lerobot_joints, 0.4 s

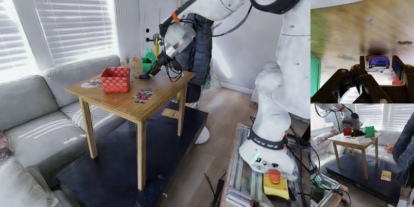R joints 35 10 -49 -124 72 142 -100, 641 -79 17, 56 37 -74, -55 83 0, 47. Camera 145 670 366, 44 -73 -52, -86 -51 1
{"j1.pos": 34.9, "j2.pos": 10.1, "j3.pos": -49.2, "j4.pos": -124.4, "j5.pos": 71.5, "j6.pos": 142.4, "j7.pos": -100.3, "grip.pos": 54}

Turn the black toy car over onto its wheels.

{"j1.pos": 34.9, "j2.pos": 10.1, "j3.pos": -49.1, "j4.pos": -124.4, "j5.pos": 71.5, "j6.pos": 142.4, "j7.pos": -100.3, "grip.pos": 7}
